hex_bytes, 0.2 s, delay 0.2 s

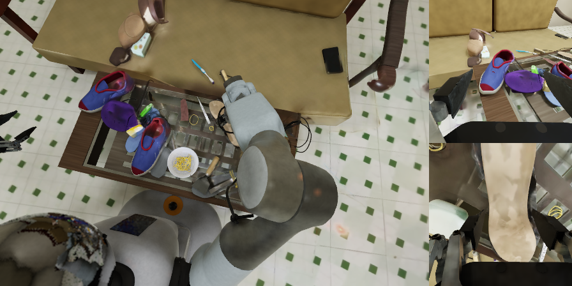R 61 834 301, -5 99 10, -93 -1 -37, 64. L -601 615 235, 55 29 78, 82 -4 -56, 92. Camera 945, 0 97 25, 100 0 0

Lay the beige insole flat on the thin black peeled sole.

8028027F1800800800434800800800800800800000
